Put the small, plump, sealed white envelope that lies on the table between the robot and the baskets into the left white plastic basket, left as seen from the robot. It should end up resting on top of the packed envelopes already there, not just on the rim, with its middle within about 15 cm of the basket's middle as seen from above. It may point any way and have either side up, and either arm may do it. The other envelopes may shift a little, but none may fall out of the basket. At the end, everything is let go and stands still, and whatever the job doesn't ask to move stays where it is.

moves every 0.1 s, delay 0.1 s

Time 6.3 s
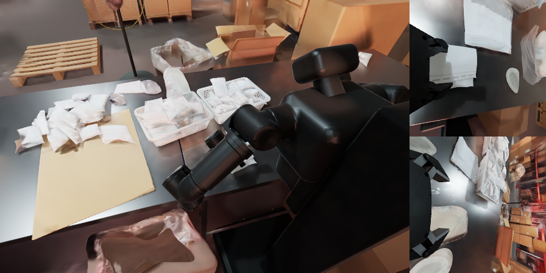C547 R660680489447559561576501565107e682665376 L546722415548585522543500410068e484654331

L483458515501495499490
L473459523502491499490
L468461528502489498490
L464462530502488498490
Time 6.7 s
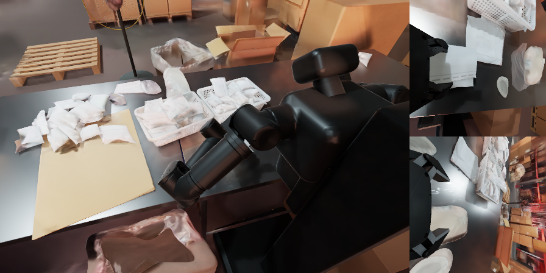C547 R660680489447559561576501565107e682665376 L538706422547584527551499414068e481651332

L464461531503488498490
L463462532504488498490
L463464532504488498490
L467472528503490498490
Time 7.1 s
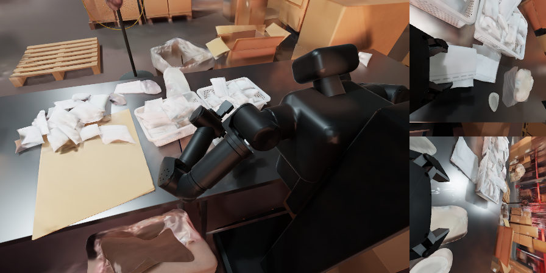C547 R660680489447559561576501565107e682665376 L523692434544582538565500424068e481652336

L472478525502492498490
L474482522501492498490
L484487515501495499490
L484490516502495499490
